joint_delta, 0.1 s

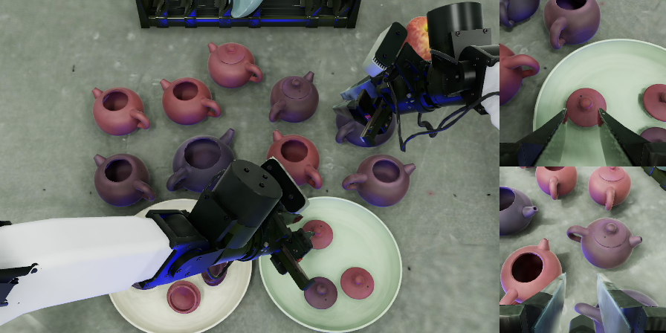R joints 8 113 85 -28 -38 -43, 467 -139 114, 34 66 -67, 88 -47 -2, 25. L joints -50 106 58 7 4 6, 296 -76 60, 40 -62 -68, -85 -53 -1, 25. Camera -15 -3 724, 52 0 -85, 1 -100 1

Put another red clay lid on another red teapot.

R505493494512510512501 L498492476528505507501
